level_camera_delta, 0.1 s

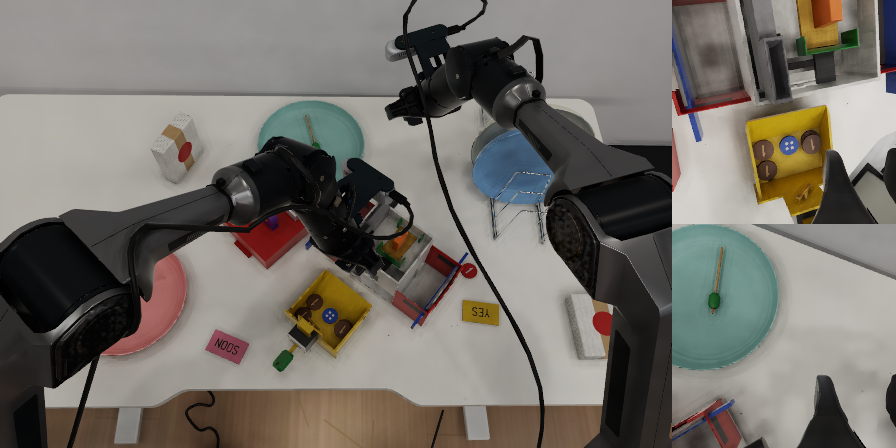R 142 665 534, -14 89 42, 93 -2 37, 35. L 38 688 287, 31 95 -8, 66 -27 -70, 29. Camera 854, 2 90 44, 100 -2 0

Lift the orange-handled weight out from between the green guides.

R514483511505503503501 L524496515511494503499
